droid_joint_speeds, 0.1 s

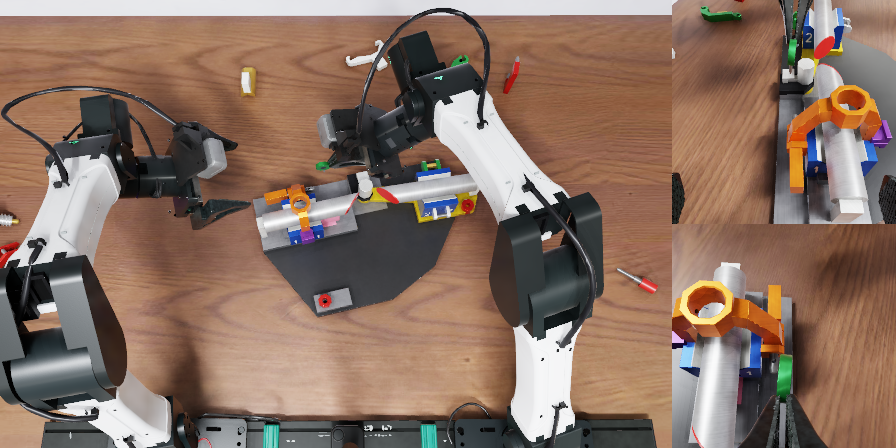R joints 19 127 107 -58 -47 -79, 403 21 136, -10 74 -67, 98 21 8, 5. L joints 11 105 72 -47 61 82, 373 170 153, 24 -84 -48, -97 -25 -4, 94. Camera 41 24 908, 32 0 -95, 0 -100 0

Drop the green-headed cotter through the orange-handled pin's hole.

[0.03, 0.00, -0.10, 0.15, 0.01, 0.04, 1.00, 0.00, 0.00, 0.00, 0.00, 0.00, 0.00, 0.00]
